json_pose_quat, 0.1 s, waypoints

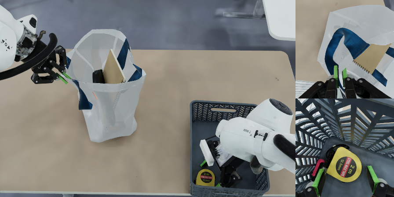R 300 -219 19, -22 45 -86, 94 34 -7, 76. L 535 230 228, 9 -43 -90, 66 -65 38, 7. Camera -97 -26 1045, 56 0 -83, 0 -100 0
{"right": {"position": [0.300, -0.219, 0.019], "rotation": [0.230, -0.561, -0.786, -0.122], "gripper": 0.076}, "left": {"position": [0.535, 0.230, 0.228], "rotation": [0.223, 0.908, 0.353, -0.035], "gripper": 0.007}}

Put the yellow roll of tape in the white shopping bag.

{"right": {"position": [0.300, -0.220, 0.020], "rotation": [0.230, -0.557, -0.788, -0.121], "gripper": 0.027}, "left": {"rotation": [0.224, 0.908, 0.353, -0.034], "gripper": 0.000}}
